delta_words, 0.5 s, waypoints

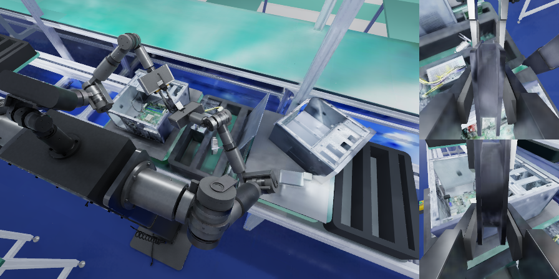R -177 767 655, -61 46 65, 73 0 68, 20. L -205 736 685, 42 79 -46, -73 -1 -68, 20. Camera 1130, 0 85 53, 100 0 0

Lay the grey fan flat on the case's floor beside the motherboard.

R up 1 near 1 tipaway 0 open 20 L right 0 close 20
